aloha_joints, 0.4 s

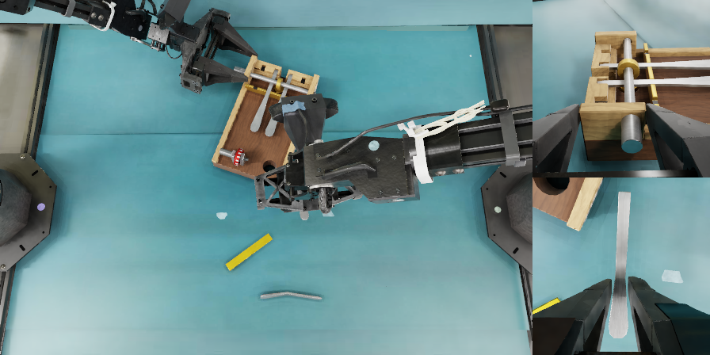R joints 0 18 11 -5 60 86, 18 -56 63, 9 2 -100, 12 -99 -1, 7. L joints 54 41 16 80 -75 -33, 266 40 52, -32 -94 -14, -95 32 0, 45. Camera -134 -1 685, 28 1 -96, 1 -100 0
[0.942, 0.716, 0.284, 1.399, -1.308, -0.569, 0.69, -0.008, 0.312, 0.197, -0.095, 1.052, 1.493, 0.11]

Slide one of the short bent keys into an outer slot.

[0.942, 0.716, 0.284, 1.399, -1.308, -0.569, 0.00, -0.183, 0.341, 0.072, -0.055, 1.132, 1.508, 0.00]
